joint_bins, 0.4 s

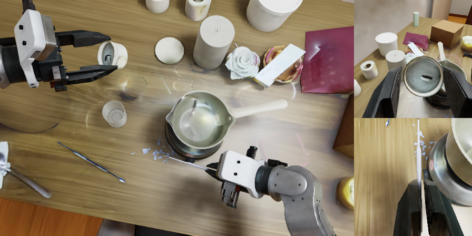R joints -23 -46 16 -32 11 47 66, 217 -58 96, 7 73 -68, 100 -10 0, 5. L joints -48 79 -15 7 -66 26 -60, 332 148 289, 44 -87 -22, -89 -45 -1, 42. Camera 155 35 705, 24 -1 -97, 19 -98 6

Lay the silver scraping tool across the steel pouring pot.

64 140 119 139 142 201 119 0 128 128 128 128 128 128 128 0
